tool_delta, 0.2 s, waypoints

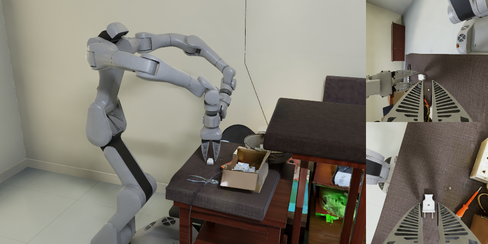R 136 790 1652, 1 99 10, 100 0 -9, 38. L 160 721 1836, -30 59 -75, 17 81 56, 17. Camera 823, 0 34 94, 100 0 0

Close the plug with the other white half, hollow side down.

R492491469500500501502 L500500500500500500501
